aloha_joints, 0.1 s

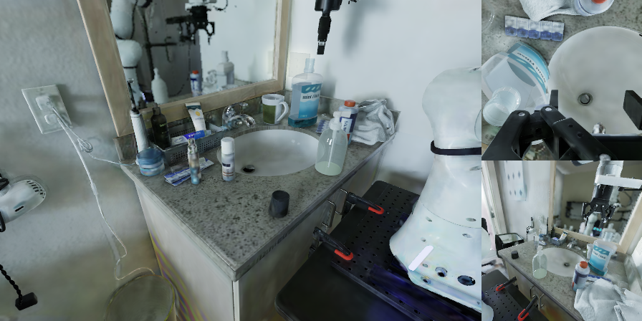R joints 54 -27 -71 -110 -25 99 -38, 457 -260 297, 0 1 -100, -44 90 1, 69. Camera 49 535 379, 61 -61 -50, -71 -70 -1
[0.941, -0.466, -1.234, -1.914, -0.434, 1.728, -0.663, 0.78]

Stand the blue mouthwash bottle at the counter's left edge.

[1.257, -0.386, -1.577, -1.702, -0.382, 1.692, -0.770, 0.78]
